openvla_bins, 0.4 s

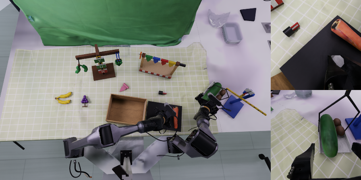R 462 62 1023, 50 -39 78, 72 69 -11, 94. L 186 162 1011, 35 -2 93, 60 78 -21, 24. Camera 1045, 6 -30 -95

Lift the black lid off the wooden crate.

128 127 128 128 128 128 243 127 131 137 128 128 128 35
